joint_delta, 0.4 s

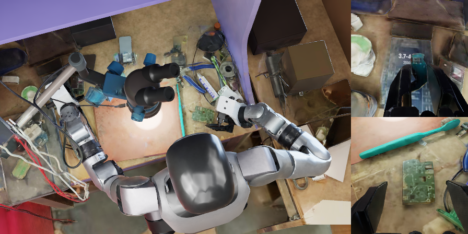R joints 2 -58 19 -23 30 23 30, 207 -116 41, 38 66 -65, 86 -50 -1, 65. L joints -33 26 16 23 -17 39 -1, 404 297 47, 83 17 -53, 22 -98 4, 17. Camera -104 81 1288, 26 -7 -96, -27 -96 0

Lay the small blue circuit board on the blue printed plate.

R500500500500500500500499 L415521490664524460486483
